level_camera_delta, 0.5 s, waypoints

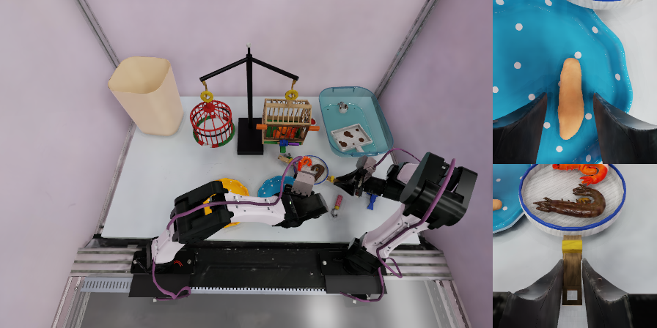R 313 793 395, -84 26 48, 50 0 87, 17. L 151 822 322, 25 70 67, 94 -1 -34, 45. Camera 849, -2 86 51, 100 3 0

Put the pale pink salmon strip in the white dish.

R500500501500500500483 L501500498500502500455
